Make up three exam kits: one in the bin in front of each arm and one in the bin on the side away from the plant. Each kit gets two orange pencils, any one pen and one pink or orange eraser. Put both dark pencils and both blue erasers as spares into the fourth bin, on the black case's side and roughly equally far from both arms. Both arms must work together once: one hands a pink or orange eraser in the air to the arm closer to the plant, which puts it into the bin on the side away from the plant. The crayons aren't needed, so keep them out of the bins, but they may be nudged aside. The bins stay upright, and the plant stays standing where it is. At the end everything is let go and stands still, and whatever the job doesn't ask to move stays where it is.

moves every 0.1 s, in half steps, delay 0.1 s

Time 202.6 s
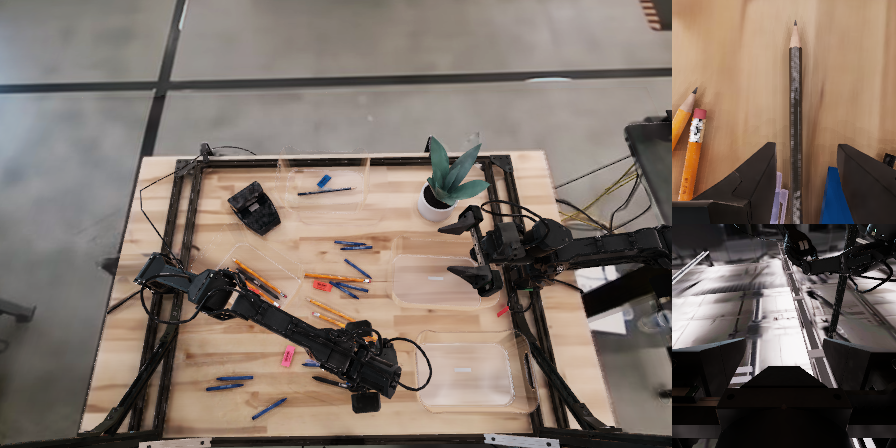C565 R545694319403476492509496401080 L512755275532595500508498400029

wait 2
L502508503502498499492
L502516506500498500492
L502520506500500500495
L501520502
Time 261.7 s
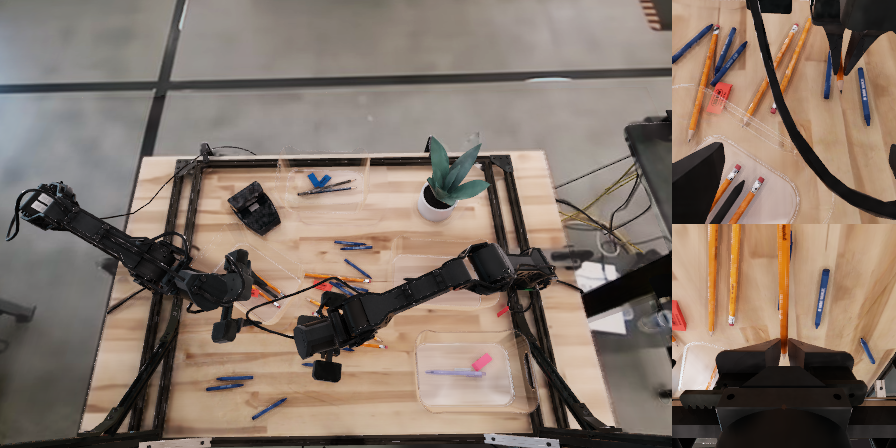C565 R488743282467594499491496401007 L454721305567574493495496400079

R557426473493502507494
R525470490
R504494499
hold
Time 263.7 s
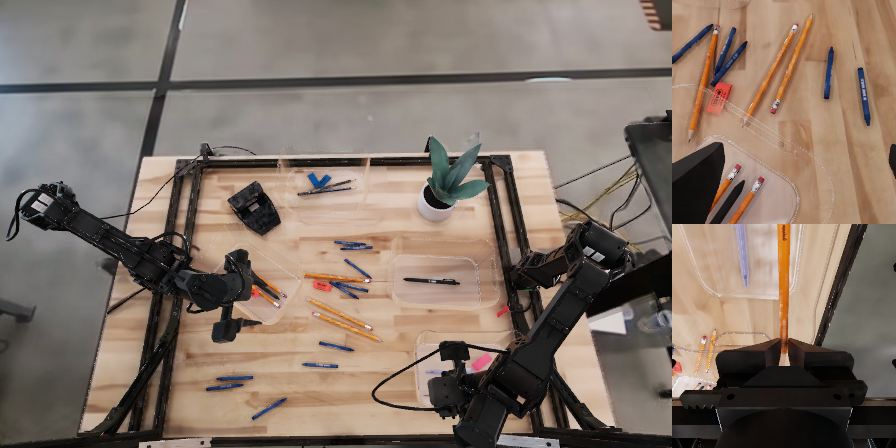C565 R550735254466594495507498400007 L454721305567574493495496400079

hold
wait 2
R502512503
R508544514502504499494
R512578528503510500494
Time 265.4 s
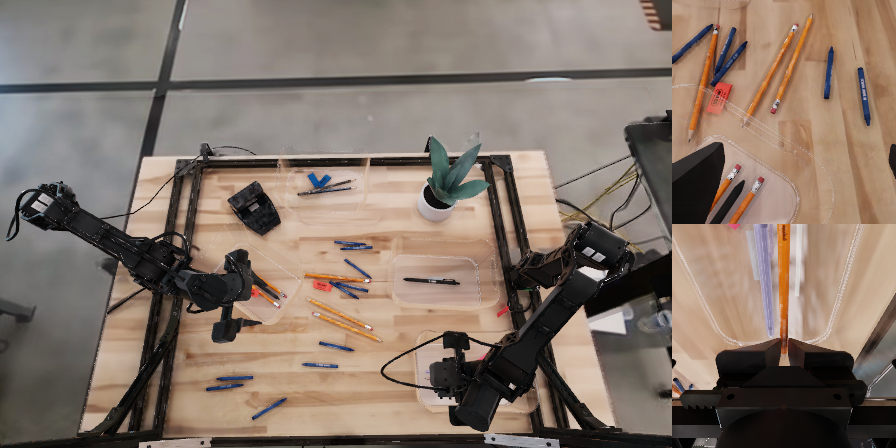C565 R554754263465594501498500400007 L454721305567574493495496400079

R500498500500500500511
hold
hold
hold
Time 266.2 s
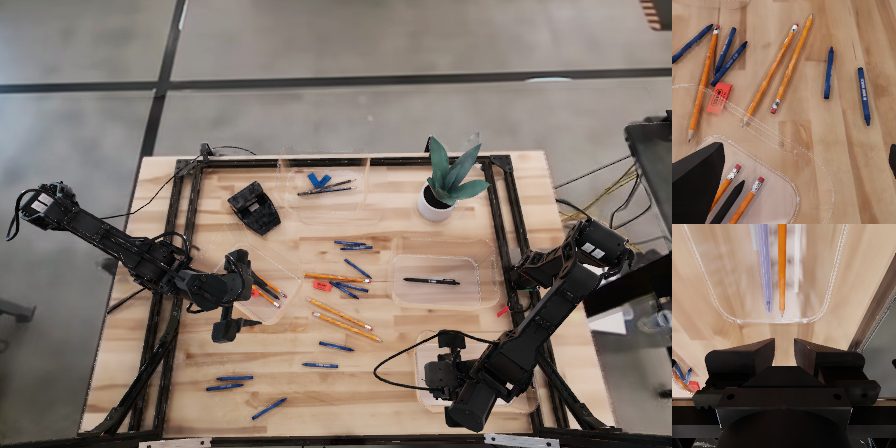C565 R548744263464593499501500400019 L454721305567574493495496400079

R475444510498494501500
R495488503
hold
hold
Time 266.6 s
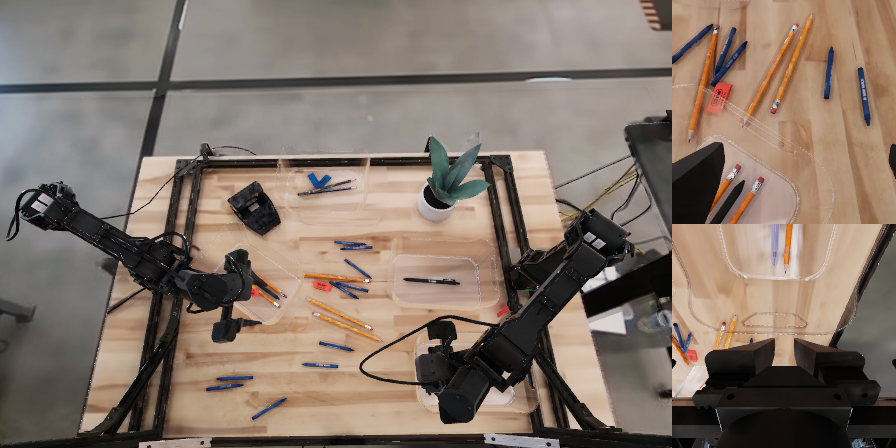C565 R543732264463593497506499400019 L454721305567574493495496400079

hold
R488502504502502499500
R451510514502512496500
R405520535501524492500
R365532562500532490500
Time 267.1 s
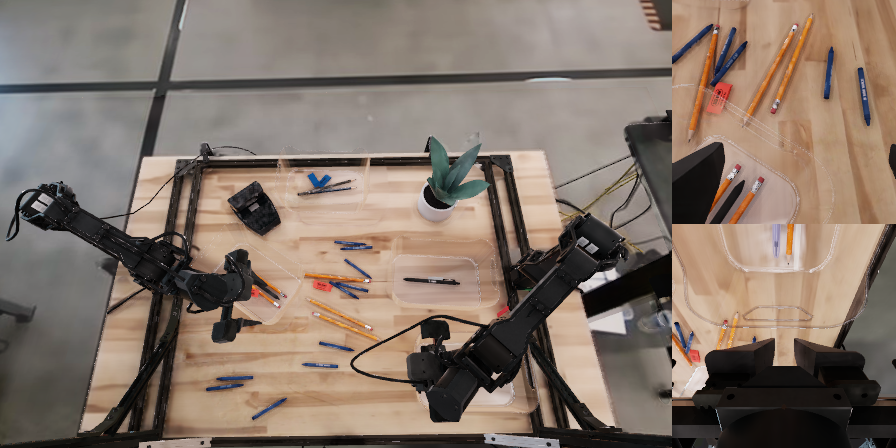C565 R537734266465594499500499400019 L454721305567574493495496400079

R344548591498538487500
R341560618498542487500
R355570638498542487500
R380570642496536488500
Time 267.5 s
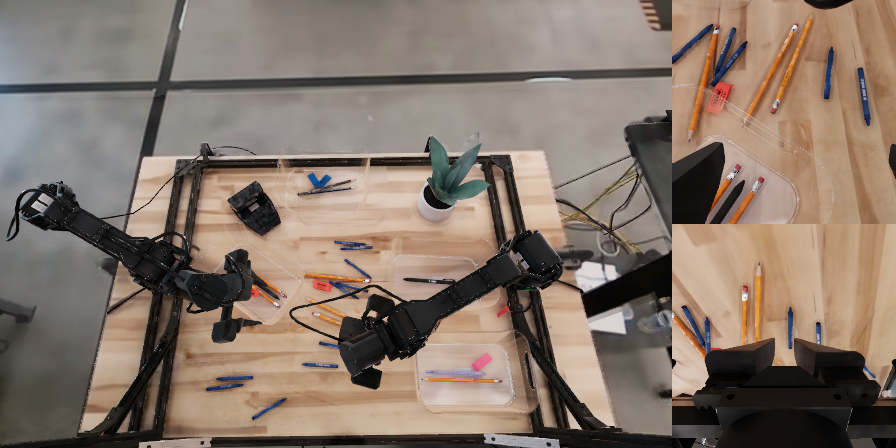C565 R506744285474596507473500404019 L454721305567574493495496400079

R415560623496528491500
R453540579497518495500
R483518531499508498500
R498504504
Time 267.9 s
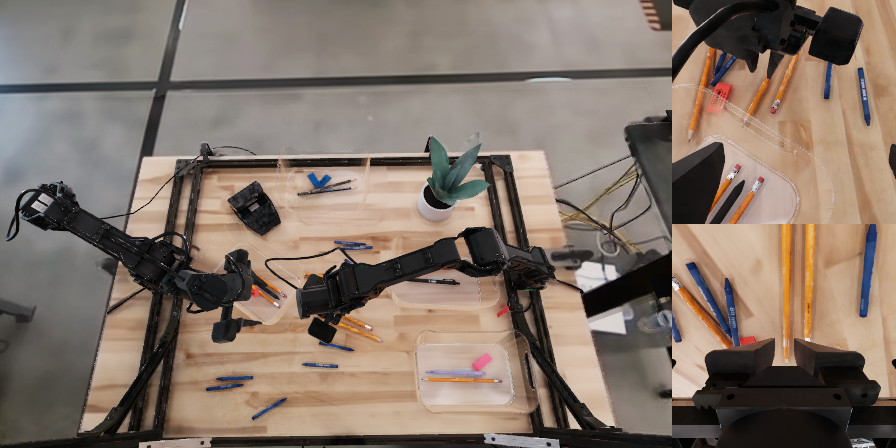C565 R491755306481598509456500410019 L454721305567574493495496400079

hold
hold
hold
hold
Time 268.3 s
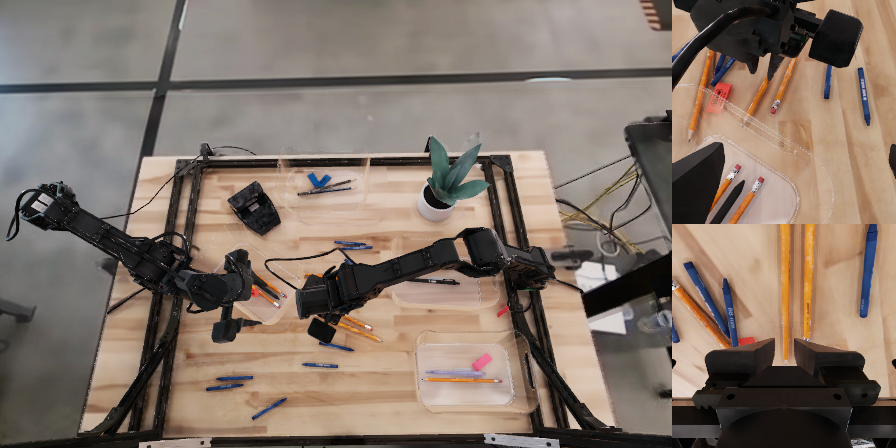C565 R491755305481598509456500410019 L454721305567574493495496400079

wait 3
R500510500
R500518500
R499520498
R500520500
R500518500
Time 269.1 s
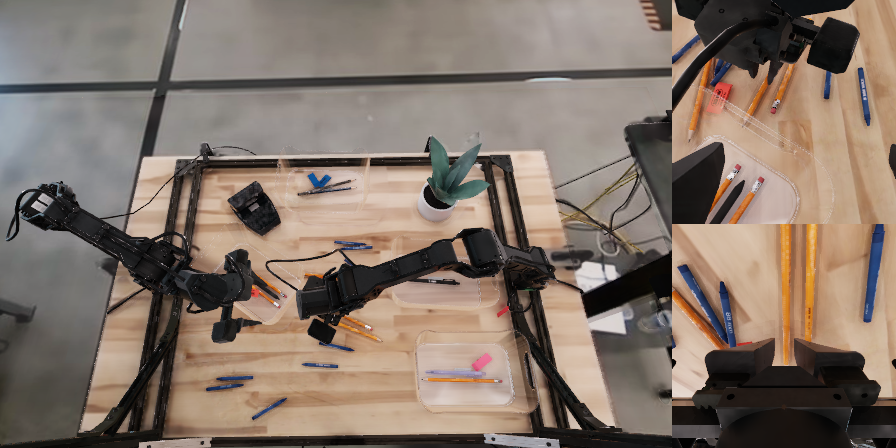C565 R491758305481598509456500410019 L454721305567574493495496400079

R500516500
R500514500
R502512499
R500510500
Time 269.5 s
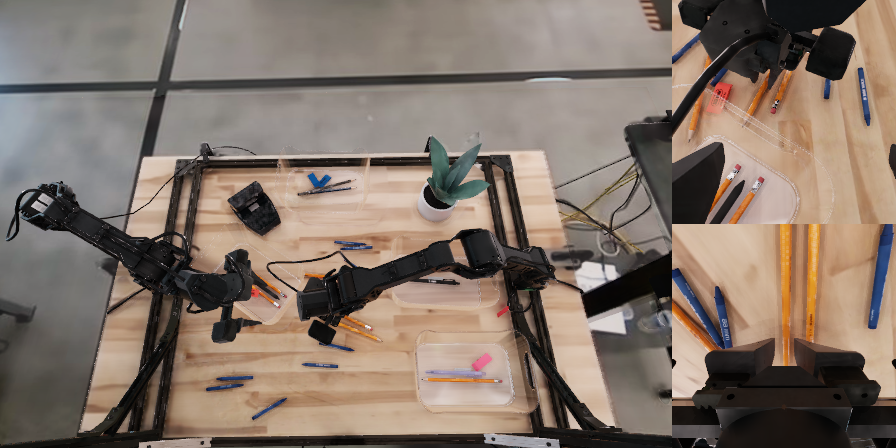C565 R491761305481598509456500410019 L454721305567574493495496400079

R499506498500500500480
R500502500499500498480
R500498500500500500491
R500500500500500500494
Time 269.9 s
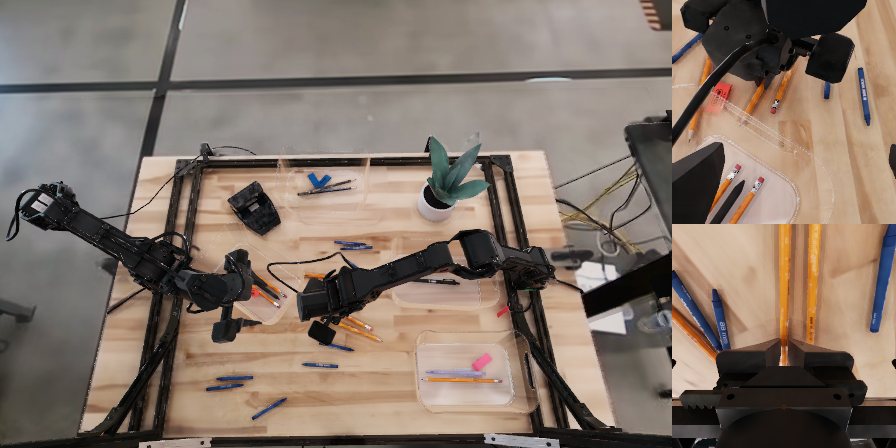C565 R491762305481598509456500410007 L454721305567574493495496400079

R502502499500500500494
R500500500500500500494
R500490500
R500476500
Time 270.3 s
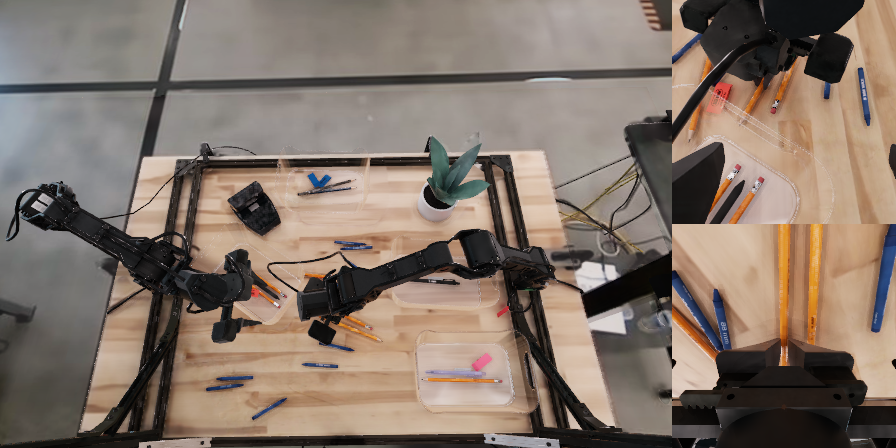C565 R491762305481598509456500410007 L454721305567574493495496400079

R500470500
R500480500
R500494500
hold
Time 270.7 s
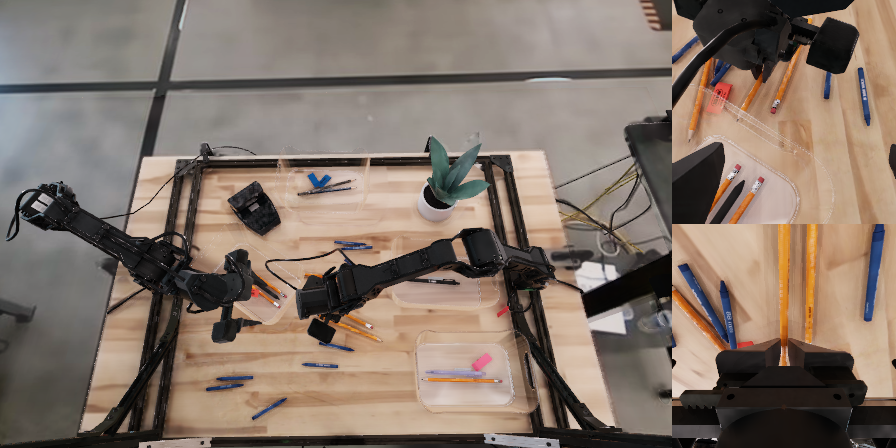C565 R491757305481598509456500410007 L454721305567574493495496400079

hold
R517470483497494500494
R561408450492484499494
R600366430489478498494
R592386443490480500494
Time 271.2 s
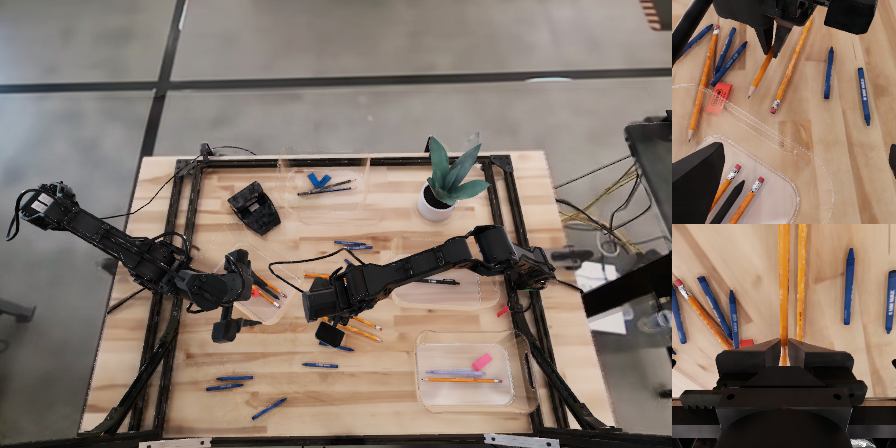C565 R498746299481598504462497408007 L454721305567574493495496400079

R548448474494490499494
R513492498
hold
hold
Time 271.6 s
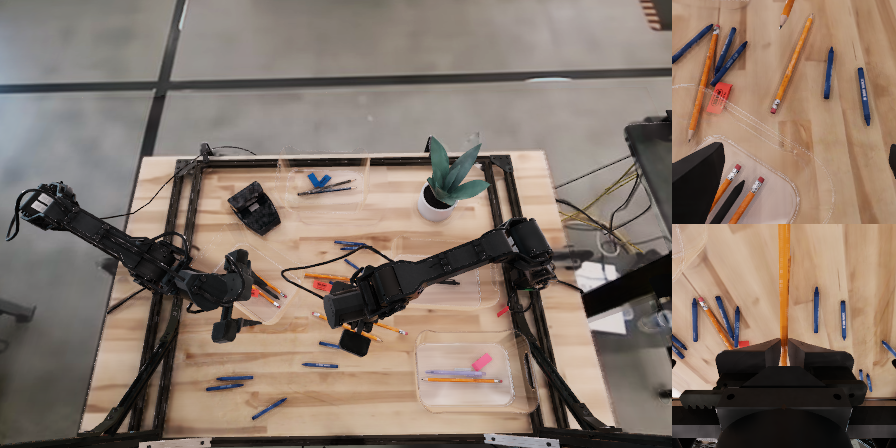C565 R507735294482598499468493406007 L454721305567574493495496400079

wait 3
R511498485
R545488449498496501494
R592482409494490502494
R635480386491486501494
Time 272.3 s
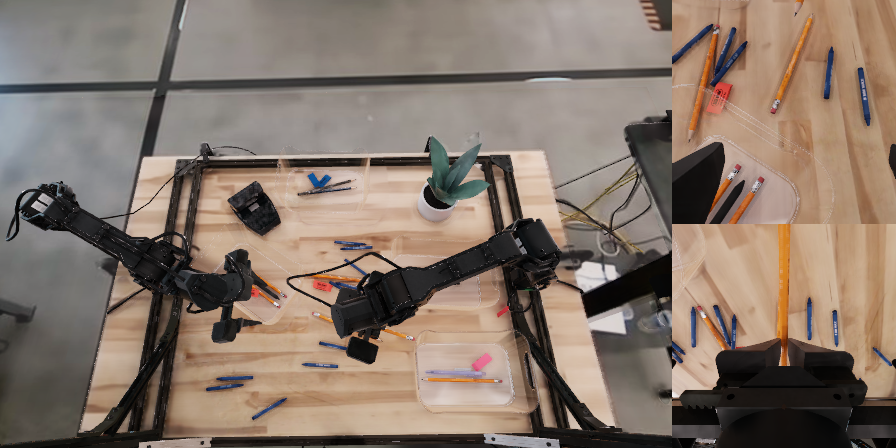C565 R514733288482598498470493405007 L454721305567574493495496400079

R664484388490484500494
R674492408490484500494
R665500436490486500494
R633506463492488499494
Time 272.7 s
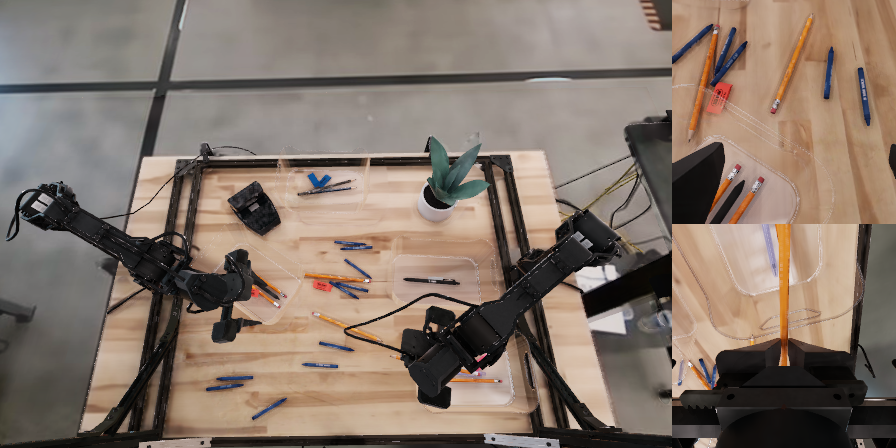C565 R546730267481598490481487403007 L454721305567574493495496400079

R582504482494494499494
R534502496
R507500500
hold
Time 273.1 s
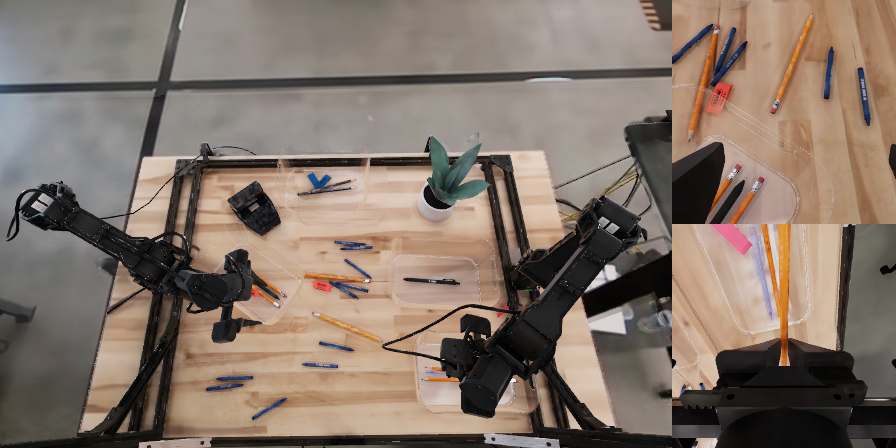C565 R560730264482597486484484403007 L454721305567574493495496400079

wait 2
R500534497506494498494
R509606499519484496494
R522662511530476494494
R527640518525478494494
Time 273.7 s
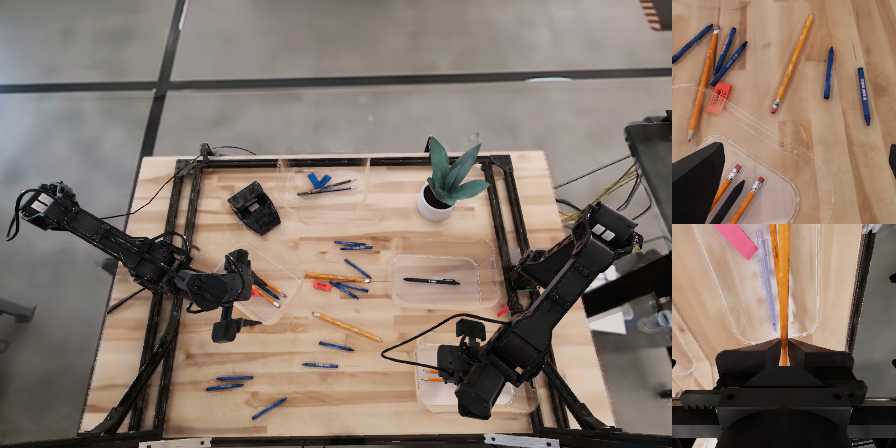C565 R562743264484599493491492401007 L454721305567574493495496400079

R515566511512490496494
R501514502
hold
hold
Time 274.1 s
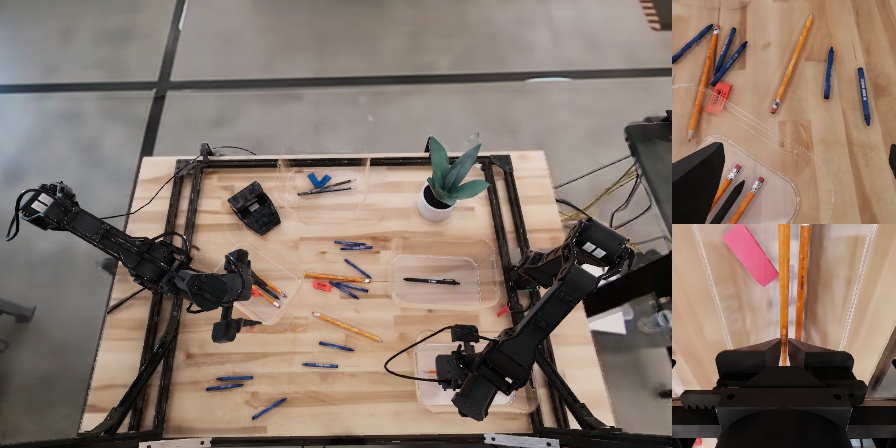C565 R565756267487599500498500400007 L454721305567574493495496400079

hold
R500498500500500500517
R499494498500500500517
R499496498500500500513
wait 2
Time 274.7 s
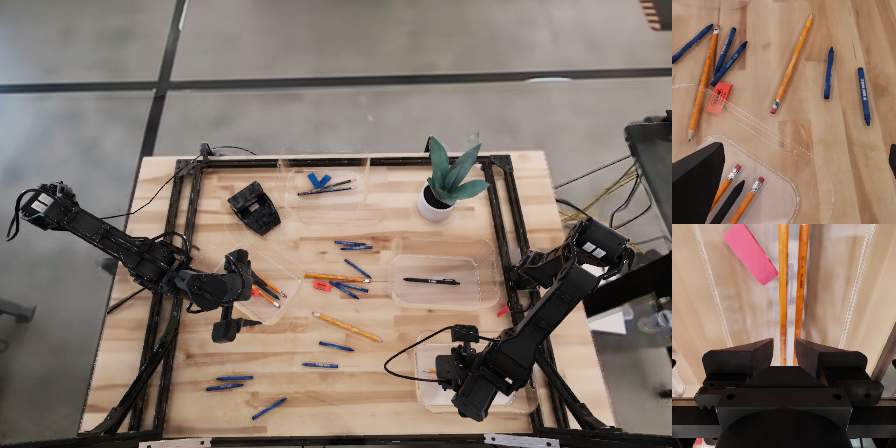C565 R565756267487599500498500400022 L454721305567574493495496400079

hold
R470472492494504509500
R400404482484514526500
R349344486475522542500
R371354500480520538500
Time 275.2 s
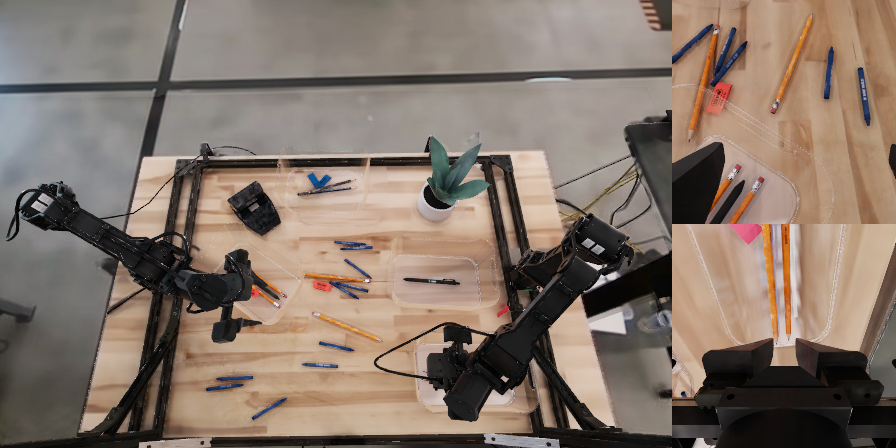C565 R552744264476597495492493401022 L454721305567574493495496400079

R440430508493510517500
R488486504
hold
hold
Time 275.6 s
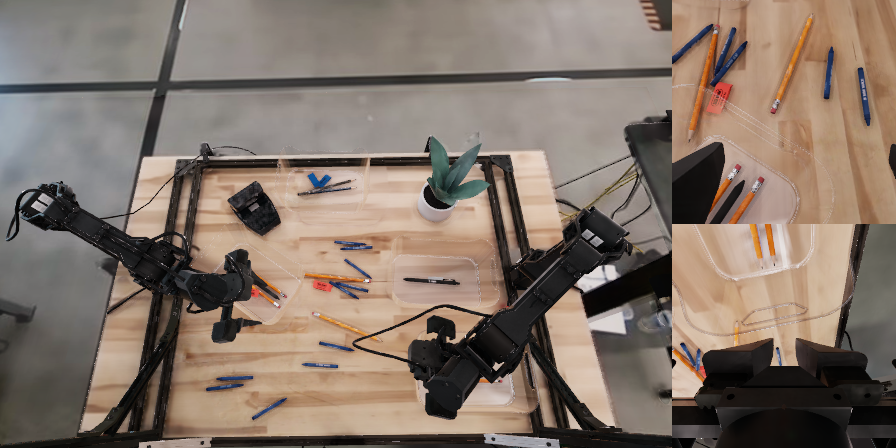C565 R539731264464593491487486402022 L454721305567574493495496400079

hold
R490504502502502499500
R460516516504506495500
R420532536508514487500
R393550560509518482500
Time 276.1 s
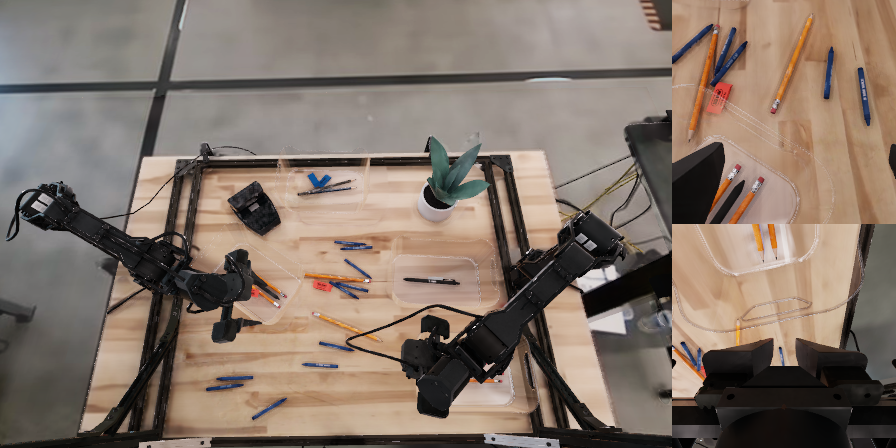C565 R534733266466594494484488402022 L454721305567574493495496400079

R381566581508520477500
R384578596506522477500
R402578600504520478500
R426568590502516482500
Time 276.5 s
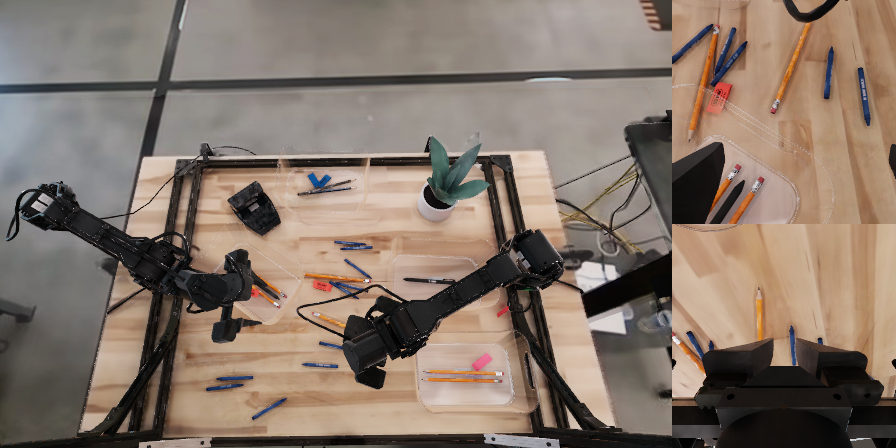C565 R512747283481598503468497405022 L454721305567574493495496400079

R458544559501510487500
R483520521499504496500
R497504502
hold
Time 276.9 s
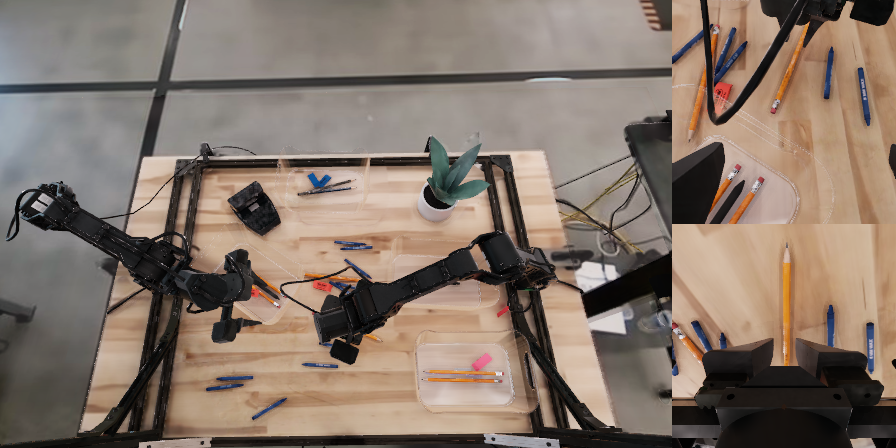C565 R505755293489599504462500407022 L454721305567574493495496400079

hold
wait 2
R500510500
R499518498
R500520500
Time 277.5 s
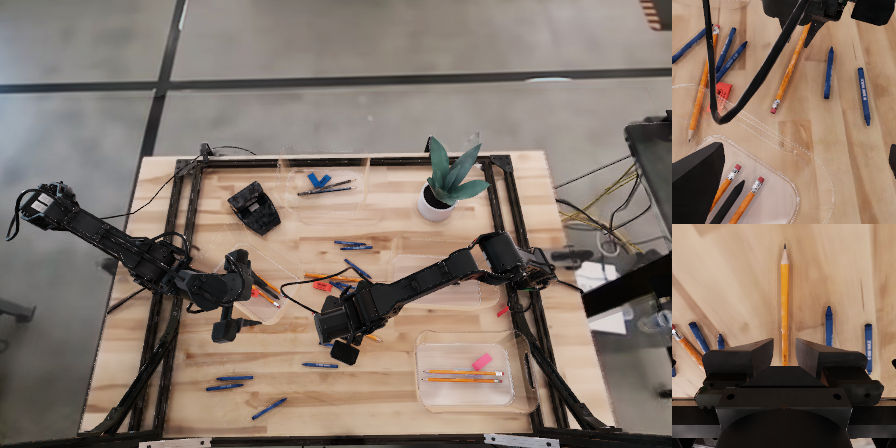C565 R505756293489599504463499407022 L454721305567574493495496400079

R500518500
R500516500
R500516500
R500514500
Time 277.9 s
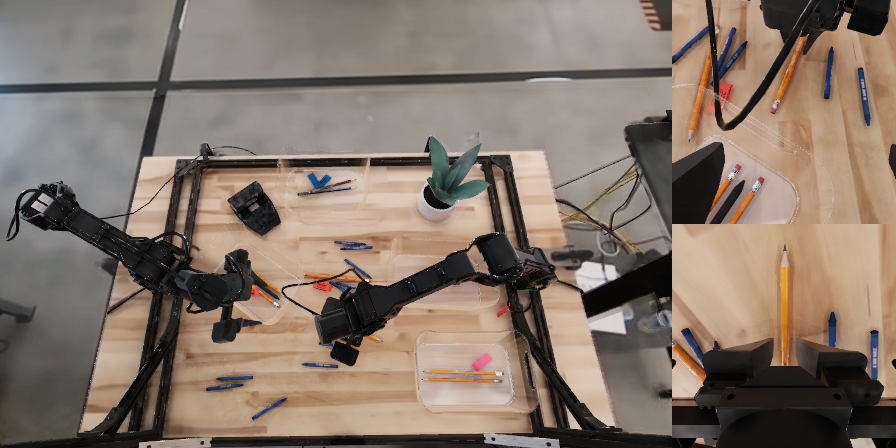C565 R505759293489599504463499407022 L454721305567574493495496400079

R500514500
R500512500
R500506500500500500477
R500502500500500500477
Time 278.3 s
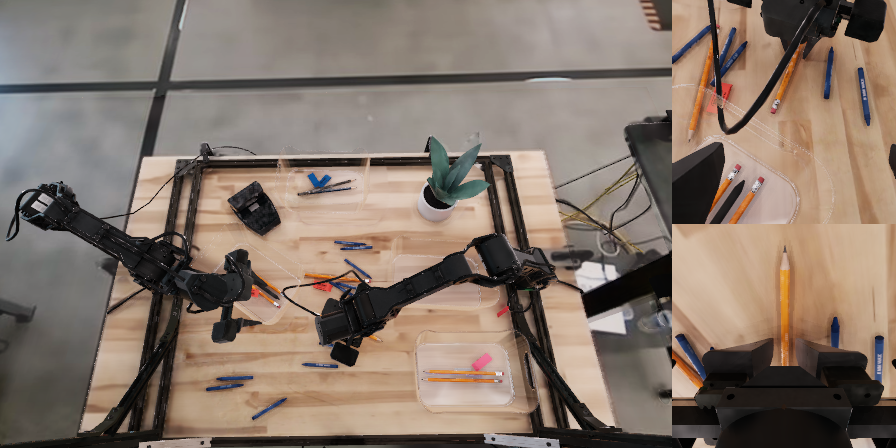C565 R505762293489599504463499407017 L454721305567574493495496400079

R500500500500500500488
R500500500502500499494
R500500500500500500494
R500500500500500500494
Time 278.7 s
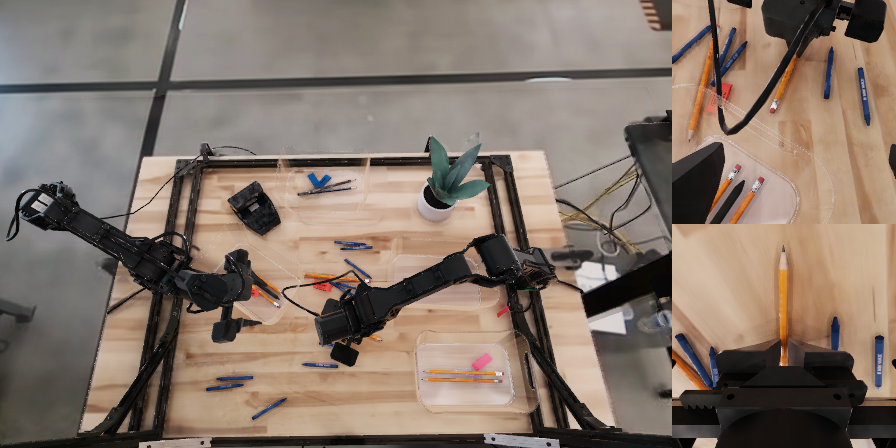C565 R505762293489599504463500407007 L454721305567574493495496400079

R501490502
R500476500
R500470500
R500482500
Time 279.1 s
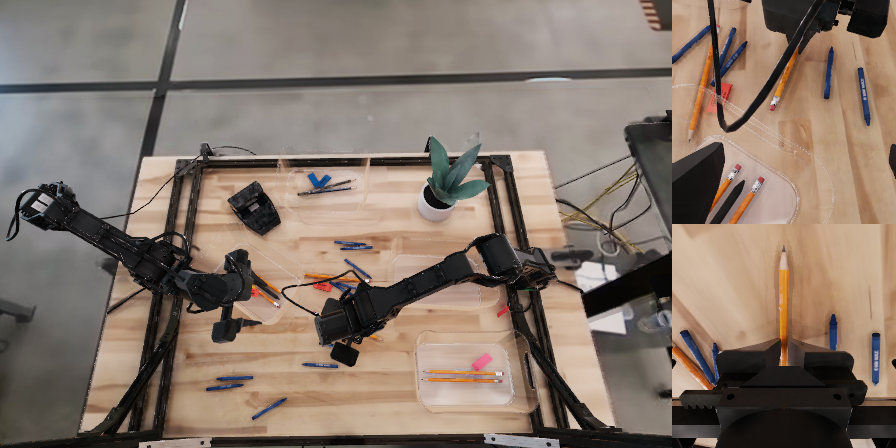C565 R505759293489599504463500407007 L454721305567574493495496400079

R500494500
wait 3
R503494500
R512484504497498500494
R525466507497492500494
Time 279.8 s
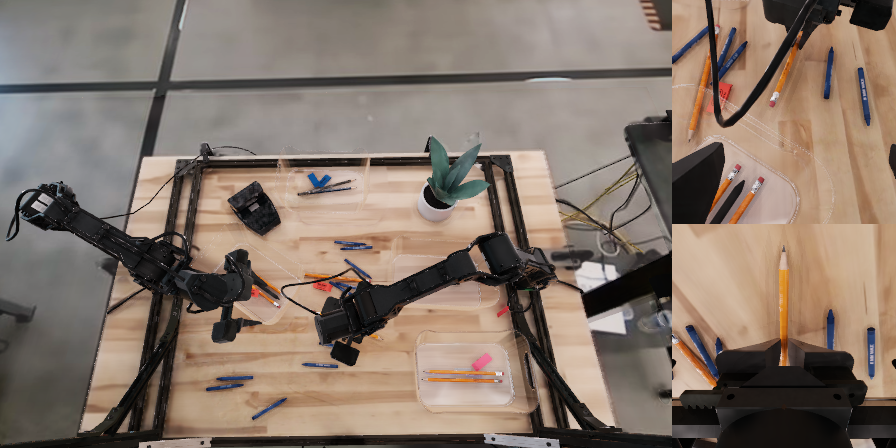C565 R505757293489599504463500407007 L454721305567574493495496400079

R538450510497488502494
R552438515497486502494
R566434517495484503494
R577432519495482503494
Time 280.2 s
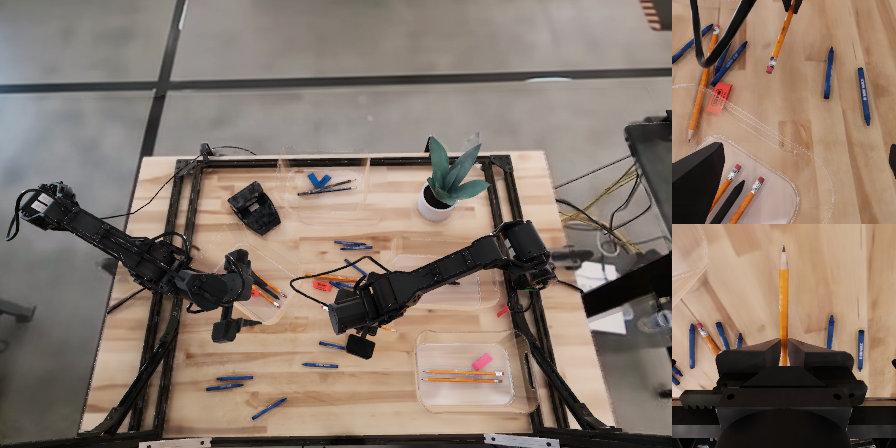C565 R514746295487599501470497405007 L454721305567574493495496400079

R588436521495480503494
R594442522495478506494
R598452522495478506494
R600462521495478506494
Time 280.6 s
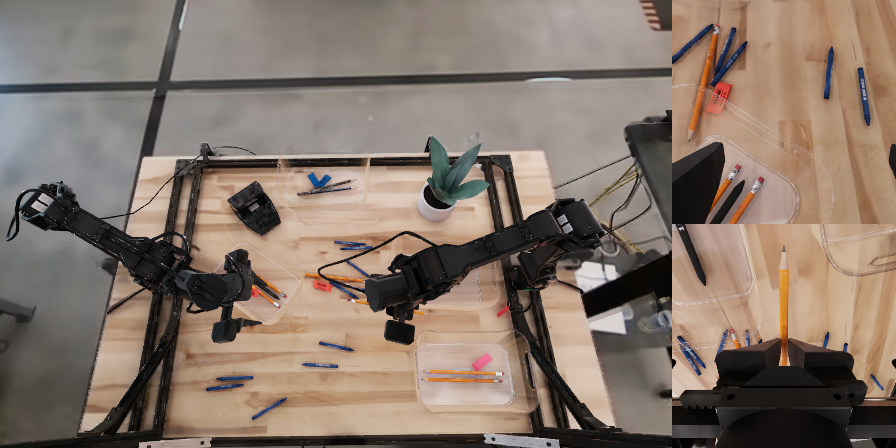C565 R531733300484599494484492402007 L454721305567574493495496400079

R599472519496478505494
R593484518496480505494
R584494515496482505494
R572500513496484505494
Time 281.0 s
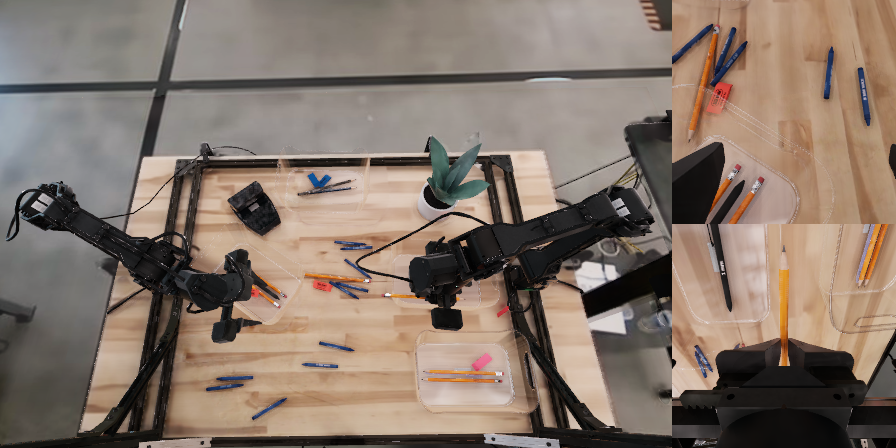C565 R551727304481598489499488401007 L454722305567574493495496400079

R558504510497488507494
R542504507498490504494
R525504504500494503494
R510502500
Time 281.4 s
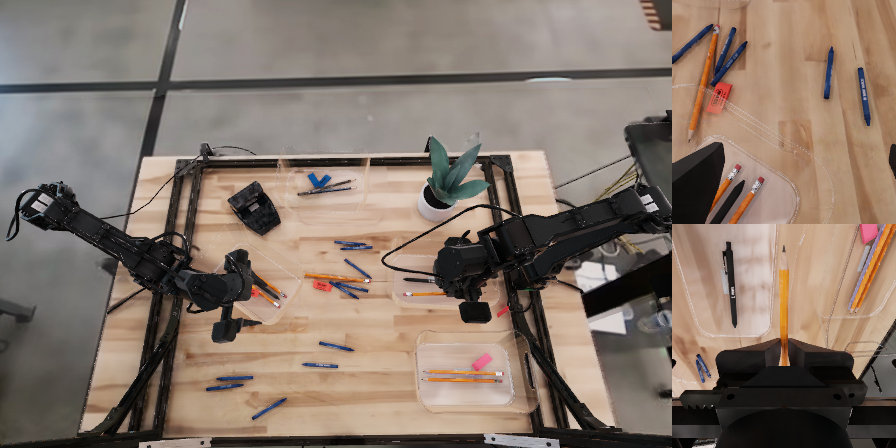C565 R561727306479597485507486401007 L454722305567574493495496400079

hold
hold
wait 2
R496518508502504496494
R487562526509510489494
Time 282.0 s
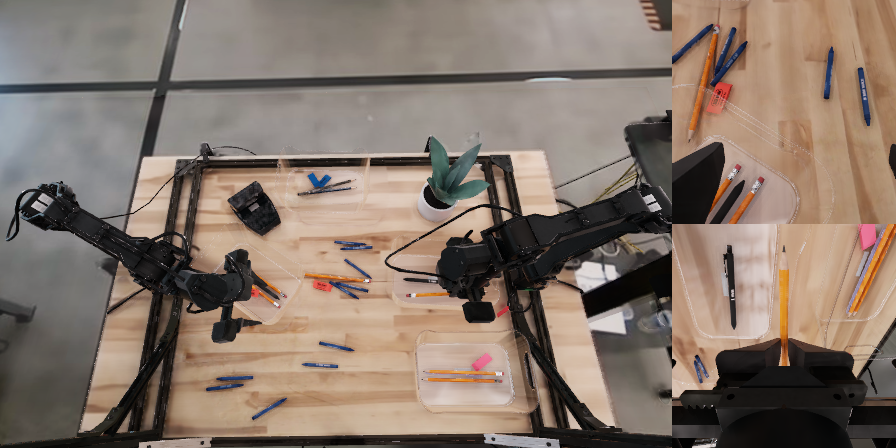C565 R562728306479597485508486401007 L454722305567574493495496400079

R486614546515516480494
R501640558517518476494
R518630558516516477494
R521586541511510485494
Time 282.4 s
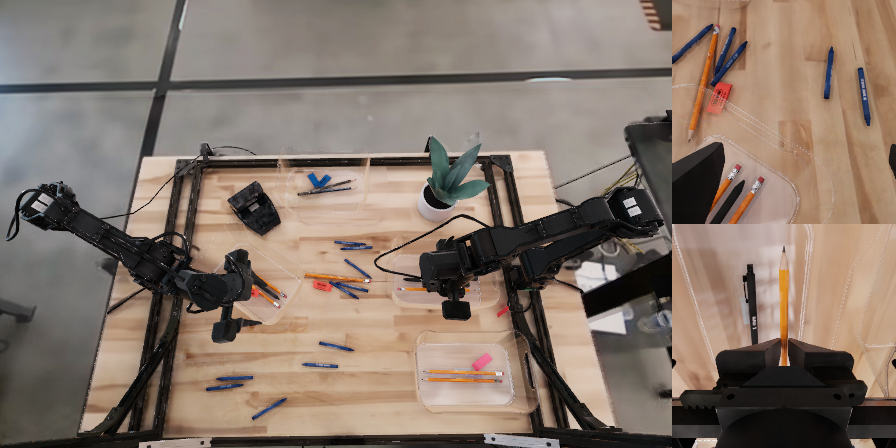C565 R562749315491599496496495400007 L454722305567574493495496400079

R510536518505504494494
R501508502
hold
hold
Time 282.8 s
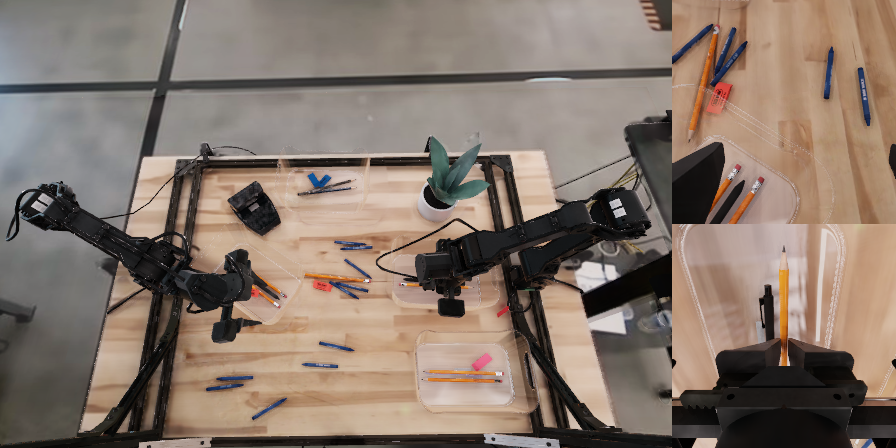C565 R564757318495600500493500400007 L454722305567574493495496400079

hold
hold
R500498500500500500514
R500496500500500500510
R500496500500500500507
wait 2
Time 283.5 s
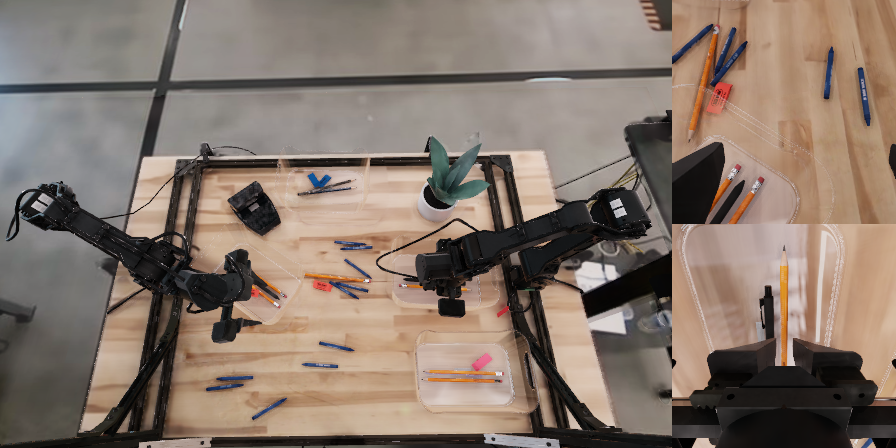C565 R564756318496600500493500400016 L454722305567574493495496400079

hold
hold
R453474503501502516500
R363408510504504551500
R301340519506504579500
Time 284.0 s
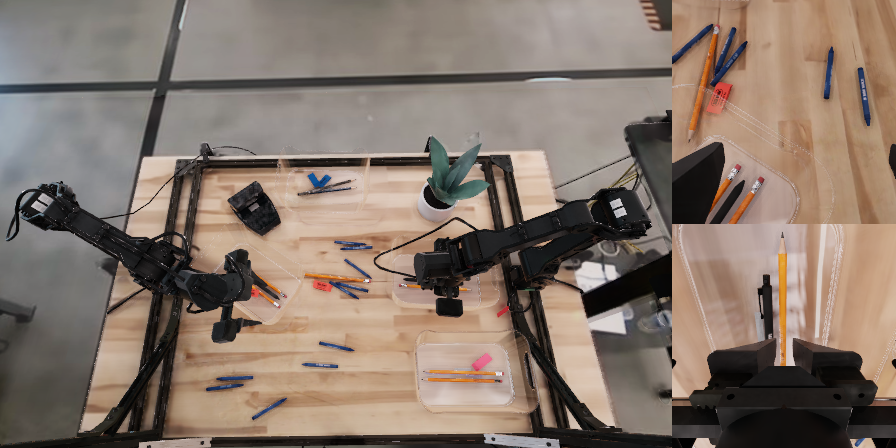C565 R557753319488599500492499400016 L454722305567574493495496400079

R337346521505504570500
R426420513503502532500
R486484505500502507500
hold
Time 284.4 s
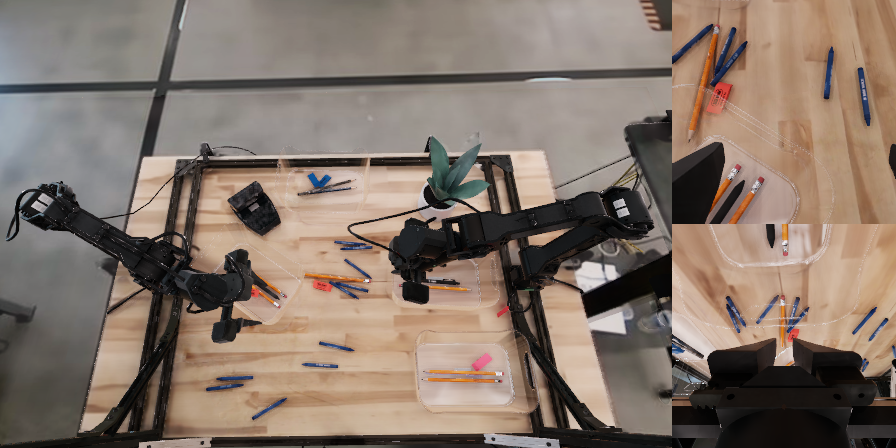C565 R530732322453588504491499400016 L454722305567574493495496400079

hold
hold
hold
R497500500500500497500
R488504501500500490500
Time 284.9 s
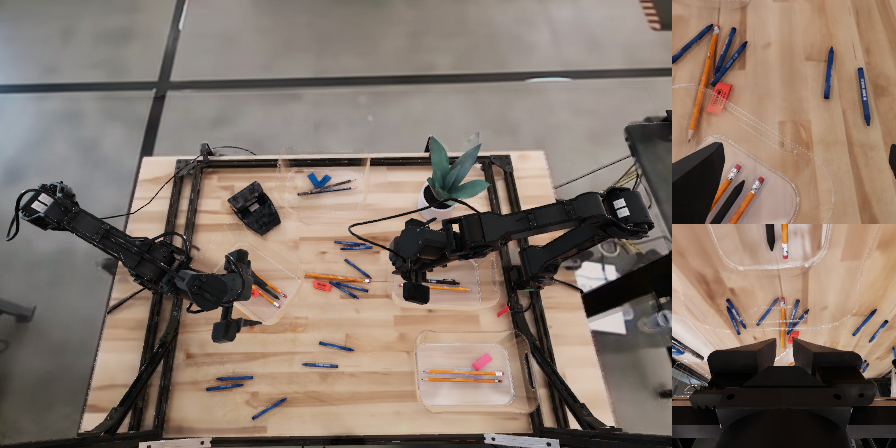C565 R531733322454588504490499400016 L454722305567574493495496400079

R474510501499500484500
R460518501500500478500
R452526502498500472500
R449536504497500468500
